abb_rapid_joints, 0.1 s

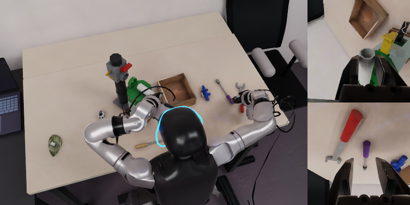R joints -53 -93 73 29 -94 -25 -32, 274 -392 49, 49 4 -87, -9 100 -1, 33. L joints -99 56 -54 -44 6 48 -75, 268 -5 234, 59 -43 -69, -39 59 -71, 25. Camera -237 159 1067, 50 -15 -85, -29 -96 0
T_ROB_R: MoveAbsJ [-52.9,-93.2,72.9,29.2,-93.7,-25.2,-31.7], vmax, fine, tool0;
T_ROB_R: g_MoveTo 33.2;
T_ROB_L: MoveAbsJ [-99.3,55.8,-53.7,-43.6,5.6,48.3,-75.2], vmax, fine, tool0;
T_ROB_L: g_MoveTo 24.7;

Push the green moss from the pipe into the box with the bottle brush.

T_ROB_R: g_MoveTo 34.0;
T_ROB_L: MoveAbsJ [-99.5,55.7,-53.3,-43.2,5.8,48.3,-75.0], vmax, fine, tool0;
T_ROB_L: g_MoveTo 0.0;
